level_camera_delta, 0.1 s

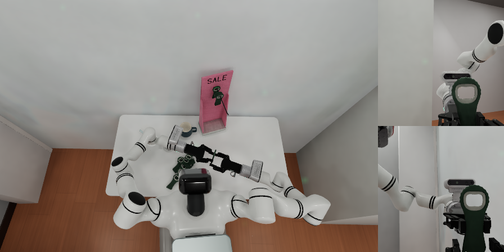R 111 1049 347, -94 -5 34, 34 0 94, 51. L 97 1019 353, 94 0 -33, -33 -3 -94, 29. Camera 1411, -1 89 46, 100 1 0

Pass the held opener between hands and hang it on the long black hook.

R499499500500500500461 L500500500500500500471
